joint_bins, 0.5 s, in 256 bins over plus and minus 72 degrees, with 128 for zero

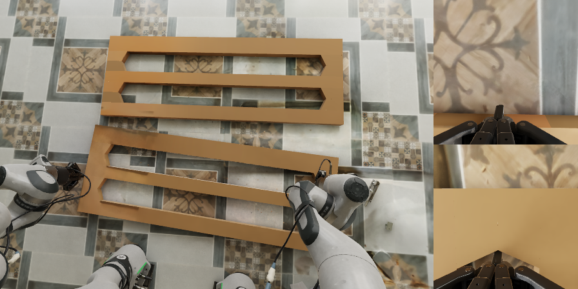R joints -19 28 -5 -127 -4 155 65, 497 -476 29, -2 -7 -100, -100 -7 2, 0. L joints 28 21 18 -142 -24 157 -28, 302 574 25, 0 -7 -100, 100 8 -1, 0. Camera 477 -104 1003, 11 9 -99, 22 -97 -6

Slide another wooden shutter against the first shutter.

131 126 128 125 128 129 131 1 131 131 128 132 129 126 130 1
